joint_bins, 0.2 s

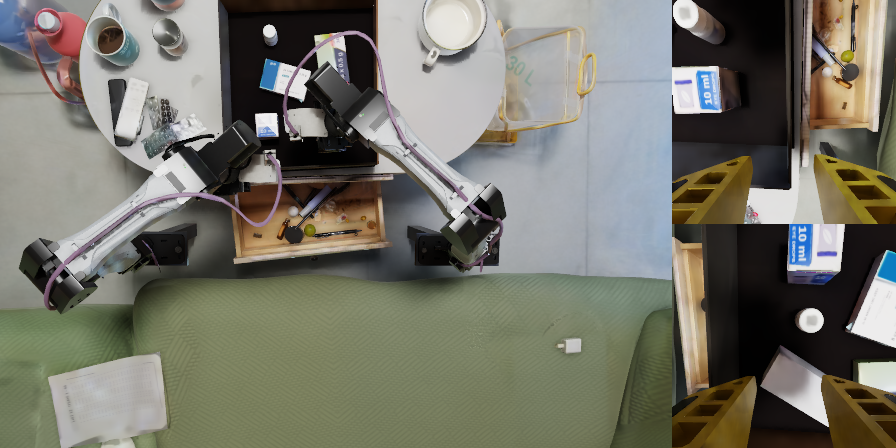R joints 47 116 103 -65 -14 -48, 270 -36 128, -4 32 -95, 99 11 0, 46. L joints -50 88 70 -59 6 35, 189 126 132, 7 -24 -97, -100 -7 -5, 41. Camera 151 2 1101, -8 -7 -99, 1 -100 7

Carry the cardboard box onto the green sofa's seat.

129 107 100 134 133 131 123 128 128 128 128 128 128 108
